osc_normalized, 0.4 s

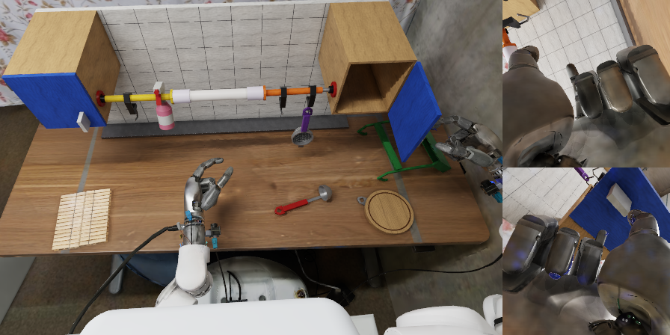R 440 -466 314, 7 100 0, -100 7 0, 38, tips -48 -141 241, -45 -189 241, -19 -147 138, 2 -149 134, 22 -156 126. L 463 30 185, 56 -82 8, 76 48 -43, 41, tips -75 143 227, -75 196 227, -35 155 128, -17 158 123, 1 165 116. Camera 19 -17 903, 52 -2 -85, -5 -100 0

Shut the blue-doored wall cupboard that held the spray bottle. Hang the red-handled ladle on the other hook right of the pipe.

[0.000, 0.004, 0.005, 0.001, -0.004, 0.005, 0.21, 0.000, 0.000, 0.000, 0.000, 0.000, 0.000, 0.000, 0.000, 0.000, 0.000, 0.000, 0.000, 0.000, 0.000, 0.000, -0.060, -0.160, -0.108, 0.455, 0.020, -0.056, 0.10, 0.000, 0.000, 0.000, 0.000, 0.000, 0.000, 0.000, 0.000, 0.000, 0.000, 0.000, 0.000, 0.000, 0.000, 0.000]
